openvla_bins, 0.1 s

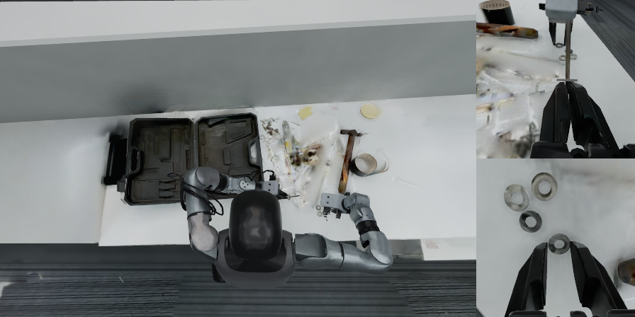R 372 191 1000, -13 28 95, 25 -92 31, 20. L 174 141 946, 93 26 25, -17 93 -33, 3. Camera 1022, -1 -33 -94

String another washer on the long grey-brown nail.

127 127 121 127 122 135 28 128 128 128 128 128 128 0
